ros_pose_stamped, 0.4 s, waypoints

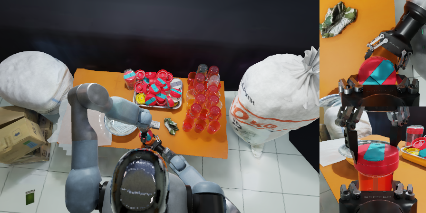R 375 63 43, 61 71 -34, 76 -65 1, 71. L 370 56 107, 0 0 -100, -99 13 0, 82. Camera 2 -43 1387, 41 2 -91, 5 -100 0
right_pose: {position: {x: 0.3755, y: 0.0626, z: 0.0430}, orientation: {x: -0.744, y: -0.344, z: -0.521, w: 0.238}}
right_gripper: {position: 0.0714}
left_pose: {position: {x: 0.3702, y: 0.0562, z: 0.1069}, orientation: {x: 0.660, y: -0.751, z: -0.001, w: 0.002}}
left_gripper: {position: 0.0822}

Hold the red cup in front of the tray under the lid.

right_pose: {position: {x: 0.3755, y: 0.0626, z: 0.0430}, orientation: {x: -0.743, y: -0.344, z: -0.521, w: 0.239}}
right_gripper: {position: 0.0311}
left_pose: {position: {x: 0.3701, y: 0.0557, z: 0.1025}, orientation: {x: 0.659, y: -0.752, z: 0.000, w: 0.001}}
left_gripper: {position: 0.0785}
